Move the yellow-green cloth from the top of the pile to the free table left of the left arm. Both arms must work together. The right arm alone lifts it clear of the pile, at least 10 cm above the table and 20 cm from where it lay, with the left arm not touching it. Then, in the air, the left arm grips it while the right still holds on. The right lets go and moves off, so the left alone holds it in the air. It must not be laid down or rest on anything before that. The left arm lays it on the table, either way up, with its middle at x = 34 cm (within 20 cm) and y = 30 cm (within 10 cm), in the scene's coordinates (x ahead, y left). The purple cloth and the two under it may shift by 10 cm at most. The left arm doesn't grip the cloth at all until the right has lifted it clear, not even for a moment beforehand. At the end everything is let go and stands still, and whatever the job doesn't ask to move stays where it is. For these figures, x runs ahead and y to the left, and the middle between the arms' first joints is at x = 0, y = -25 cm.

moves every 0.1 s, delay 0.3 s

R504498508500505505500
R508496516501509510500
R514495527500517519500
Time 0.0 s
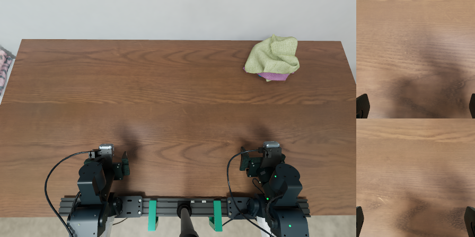C569 R569672288498555584600497504092 L442681283495564577600503504092

R516495534499522526500
R517496539498526532500
R520490542500529536500
R523479547504532537500
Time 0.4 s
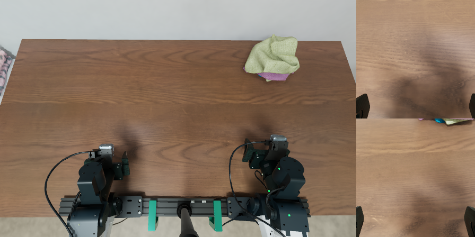C569 R573669295504552586600506492092 L442681283495564577600503504092

R524475549506534537500
R524475550506534537495
R527475551506536536495
R528474552507537536500
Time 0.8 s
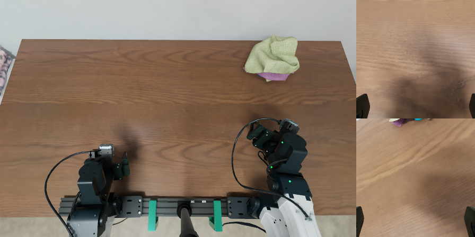C569 R579669309509557582587536465092 L442681283495564577600503504092

R529473553508538535500
R529474552507538535500
R529477551507538535500
R527478547507535532500
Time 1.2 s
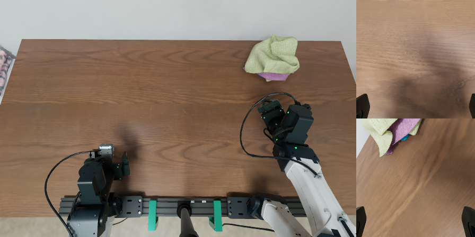C569 R587665325515562577554561441088 L442681283495564577600503504092

R525479543507532529500
R520482534506527523500
R516485528506522518500
R511489517505515512500
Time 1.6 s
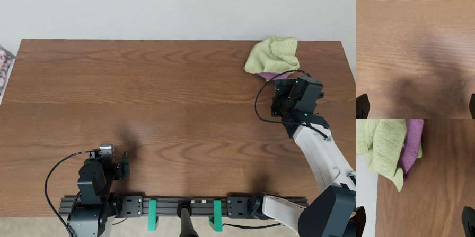C569 R595661340520567572509572431088 L442681283495564577600503504092

R509492510504510506500
R506493506503506503500
R505494506502504501500
R505494506502503500500
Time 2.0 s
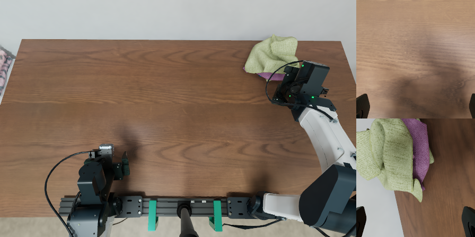C569 R598658347521568570483573434088 L442681283495564577600503504092

R505494506502503500500
R505495505
R504497503
R502498502
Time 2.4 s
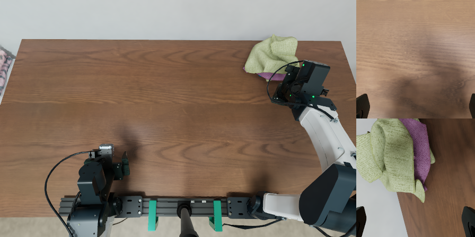C569 R599658347521568570480573435088 L442681283495564577600503504092

hold
hold
hold
hold
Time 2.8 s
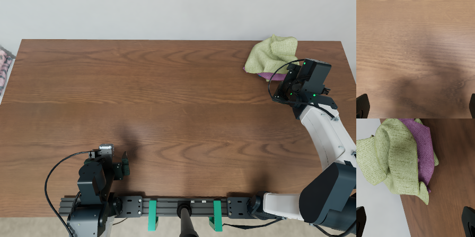C569 R600657348523568570479574436088 L442681283495564577600503504092

R503505511501494500500
R506510522502489499500
R508518533503481499500
R505524539503475499500
R501521535503474500500
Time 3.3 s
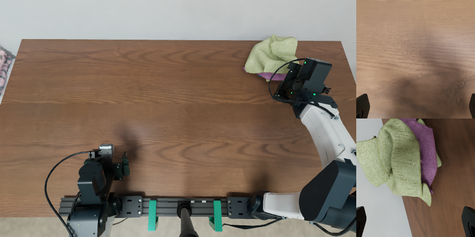C569 R601657350523566571479575437088 L442681283495564577600503504092

R496516528503476500500
R491505517503482500500
R490499509502487500500
R490497504502491500500
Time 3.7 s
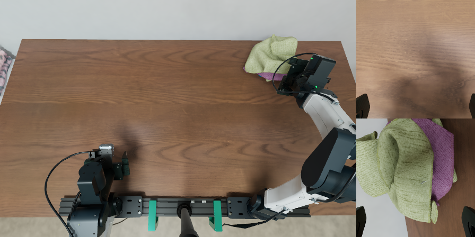C569 R607665362512564576490577437088 L442681283495564577600503504092

R492498502501494500500
R494501500500495500500
R494501500500496500500
R495501500500497500500
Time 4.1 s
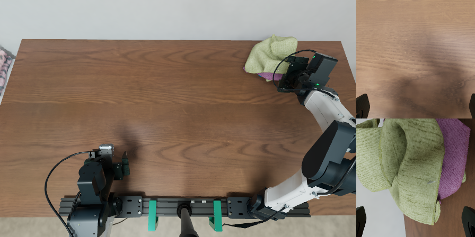C569 R606665365505563578496578438088 L442681283495564577600503504092

R497501500
R498501500
hold
hold
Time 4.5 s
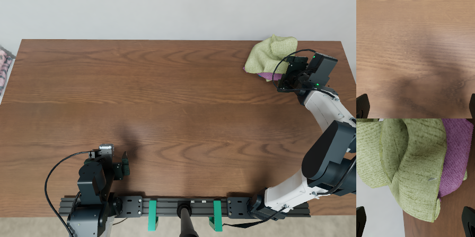C569 R605665365503562578498578438088 L442681283495564577600503504092

hold
R500507508
R501513516
R502518524
R500518527
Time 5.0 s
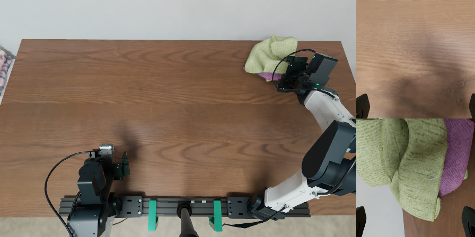C569 R605666365502562578498578438088 L442681283495564577600503504092

R498515526
R498512524
R499509520
R500507517
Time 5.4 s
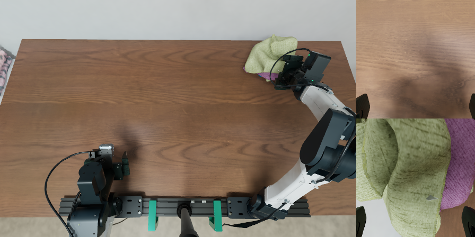C569 R606672372501563577498578437088 L442681283495564577600503504092

R499503511501502500460
R499500507501502500460
R499497505501502500460
R499498504501502500460
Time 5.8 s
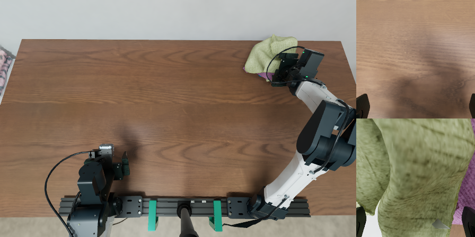C569 R606677378500563577499577437077 L442681283495564577600503504092

R499499503501502500460
R498499503501502500460
R499499502500502500460
hold
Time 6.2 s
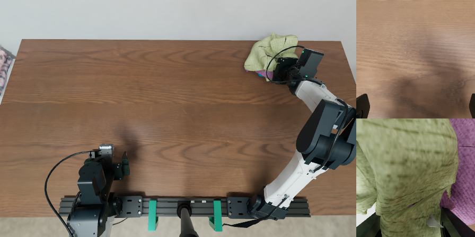C569 R606677378500563578499578437048 L442681283495564577600503504092

hold
hold
hold
hold
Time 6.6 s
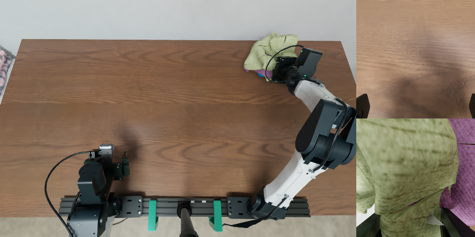C569 R606676379501562578498578438048 L442681283495564577600503504092

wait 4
R499489498
R499478496
R499458495
R498438494504500499490
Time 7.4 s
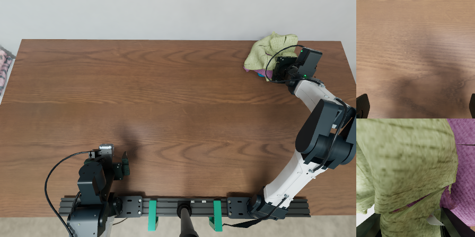C569 R606676379502563578498578437048 L442681283495564577600503504092

R499429495507499498490
R500427499509499497490
R500446500508499498490
R500465499506500498490
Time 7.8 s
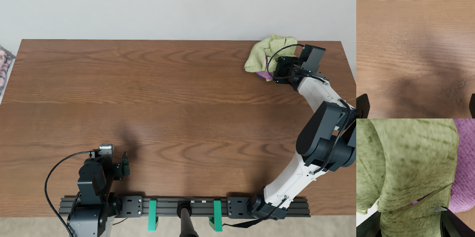C569 R605673376500568573496573432048 L442681283495564577600503504092

R500478498505500499490
R500480497504500499490
R500480497504499499490
R500480497504499499490
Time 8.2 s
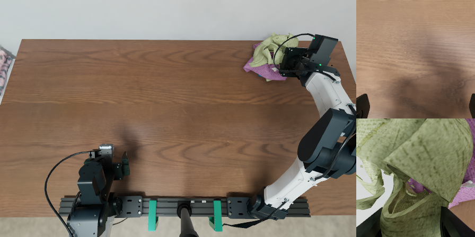C569 R605662377501565576497576435048 L442681283495564577600503504092

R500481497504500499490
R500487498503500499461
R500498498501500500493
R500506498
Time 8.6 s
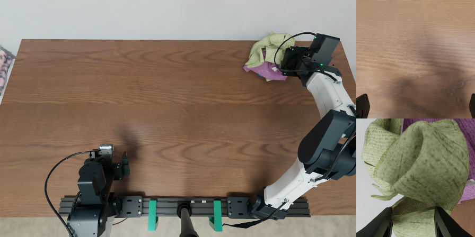C569 R605658377502564577498577436023 L442681283495564577600503504092

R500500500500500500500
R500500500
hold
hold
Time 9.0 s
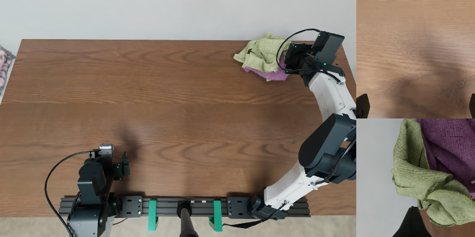C569 R605655376502561579498579439000 L442681283495564577600503504092

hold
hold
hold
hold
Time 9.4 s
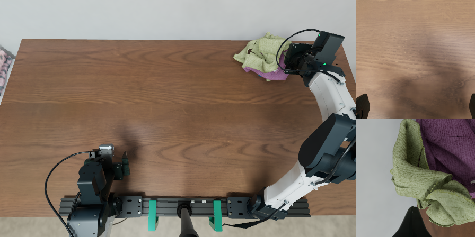C569 R605655376502561579498579439000 L442681283495564577600503504092

R497490489495502501540
R493481477490503501540
R493470476491504500540
R495457483495505498540
R497466493499504498540
R499480501501503498523
R500492503501502498507
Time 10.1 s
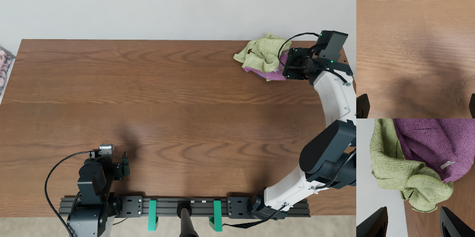C569 R603654367502573569495569428058 L442681283495564577600503504092

R499497503
R498497503
R498497503
R499497503
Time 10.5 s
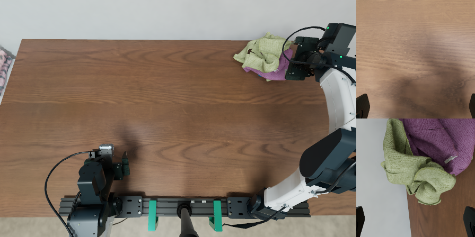C569 R603647366504573569494569428090 L442681283495564577600503504092

R500497502
hold
hold
R499502501
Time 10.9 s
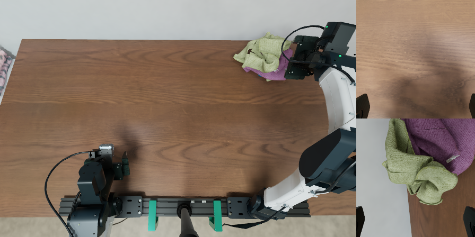C569 R602646366505572569494569428090 L442681283495564577600503504092

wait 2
R500502500
R500502500
R501502500
R501502500
R500502500
R500502500
R501502500
R500502500
hold
R500502500
R500502500
hold
R492506497502503500500
R483510493505506500500
R471518485506510500500
R466515478508514499500
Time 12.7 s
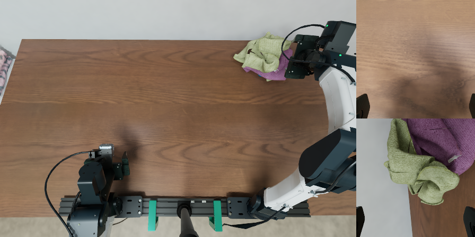C569 R602646367506571570494570429090 L442681283495564577600503504092

R473507479508514499500
R483505480506514499500
R496502485504512499500
R502500488502508500500
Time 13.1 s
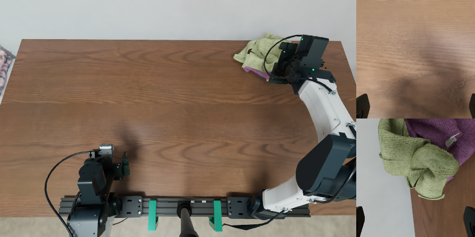C569 R591652365511566575491575435090 L442681283495564577600503504092

R504497491501505500500
R503495492502503499500
R503494493502503499500
R502495493
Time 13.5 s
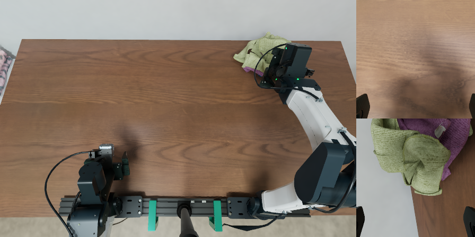C569 R588654363517563575486577438090 L442681283495564577600503504092

R501496495
R500499497
R499501498
hold
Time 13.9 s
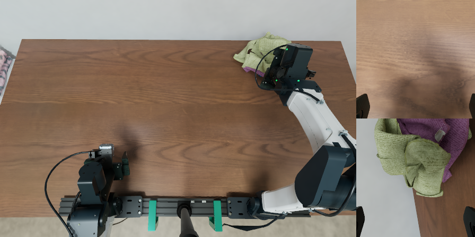C569 R589653361520562576485578440090 L442681283495564577600503504092

hold
hold
hold
hold
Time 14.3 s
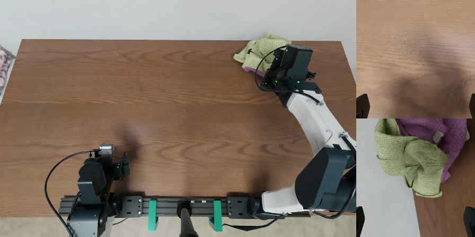C569 R589653361520562576485578440090 L442681283495564577600503504092

hold
R500504499499495491500
R501507497498490482500
R502513493496485470500
R504516491495481461500
R504518490494479455500
R505519490492479452500
R505520489491478451500
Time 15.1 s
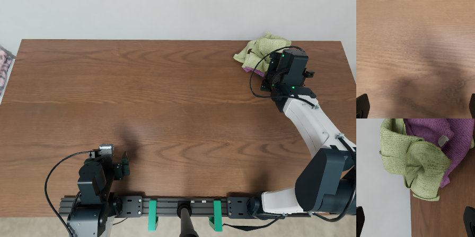C569 R588655360523556579503581441090 L442681283495564577600503504092

R505520489491478451500
R505521489490478450500
R504522490489478450500
R504526491489479450500
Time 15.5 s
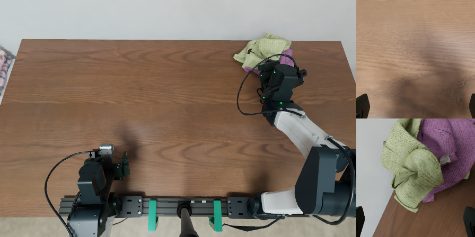C569 R589659358529545585549569447090 L442681283495564577600503504092

R504531492488479451500
R503536493486482458500
R503534494486484465500
R501524498490489477500
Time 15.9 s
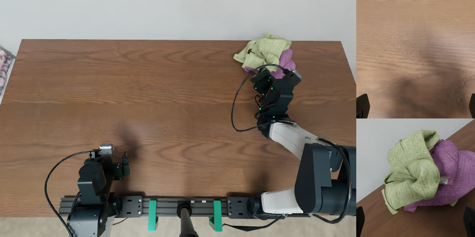C569 R588660355530529591584537460090 L442681283495564577600503504092

R501519500492492486500
R500517500494495493500
R501516500495497496500
R502517500495498498500
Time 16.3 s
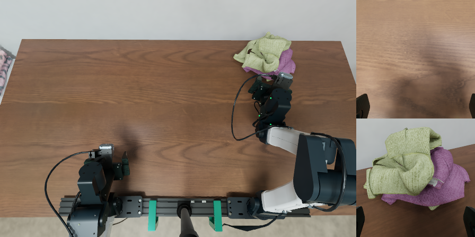C569 R589665353528526592595505470090 L442681283495564577600503504092

R502517501495498499500
R502513501496498500500
R500506501
R500502501
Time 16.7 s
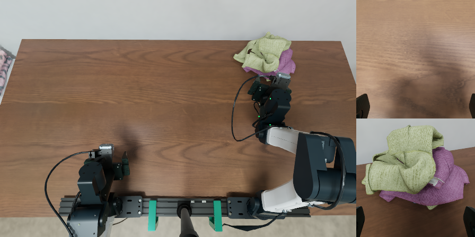C569 R589667353527527592596500472090 L442681283495564577600503504092

hold
hold
hold
hold
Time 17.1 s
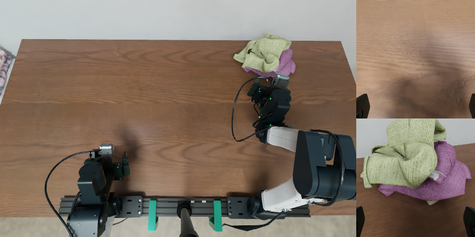C569 R589669353526530592596499473090 L442681283495564577600503504092

R501498501
R500498501
R500498501
R500498501
R500498501
R500498501
R500498501
R500498501
R500498501
R500498501
R500498501
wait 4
R503498505500499508500
R508496509499498516500
R512491515500496528490
R512485519501494536490
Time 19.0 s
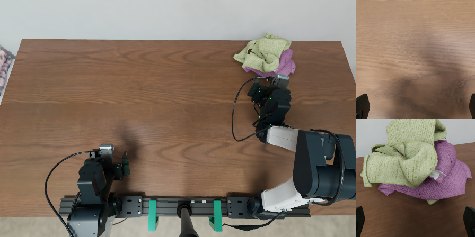C569 R589669353525531592596499474090 L442681283495564577600503504092

R509480521503493541489
R505479521504492542494
R499486517503492537494
R496494513501492532500
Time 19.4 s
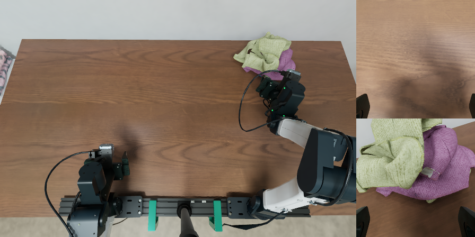C569 R596669358517542589594521473080 L442681283495564577600503504092

R492500507499494522500
R492501503500496513500
R493500501500497507500
R496502501500498504500
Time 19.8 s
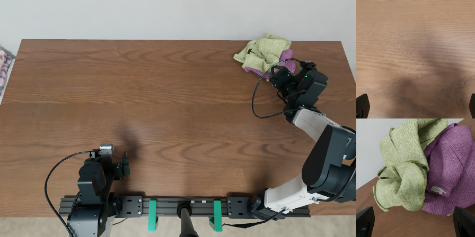C569 R600664363499542591582552477072 L442681283495564577600503504092

R497502501500499503500
R498502501
hold
hold
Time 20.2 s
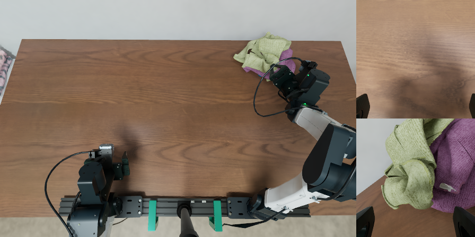C569 R599664363493542591579558479072 L442681283495564577600503504092

hold
hold
hold
R499504510500501502500
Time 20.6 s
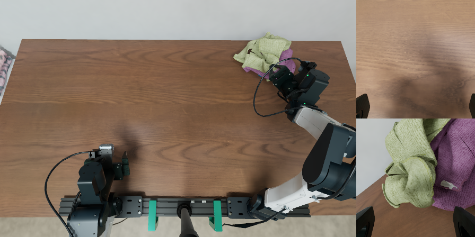C569 R598665363492542590578559479072 L442681283495564577600503504092

R497509521500502505500
R497514527500502505500
R494517529499502504500
R493514527
R495511525
